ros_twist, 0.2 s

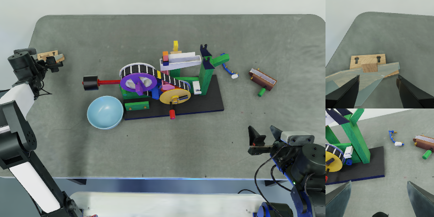R 241 -267 201, 86 24 -44, 12 -95 -28, 69. L 556 488 93, 83 18 -52, 20 -98 -2, 48. Camera -2 7 851, 43 2 -90, 2 -100 -1

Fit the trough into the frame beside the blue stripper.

right_twist: {linear: {x: 0.000, y: 0.000, z: 0.000}, angular: {x: 0.00, y: -0.01, z: 0.00}}
right_gripper: {position: 0.070}
left_twist: {linear: {x: 0.009, y: 0.032, z: -0.050}, angular: {x: -0.03, y: -0.07, z: 0.07}}
left_gripper: {position: 0.050}
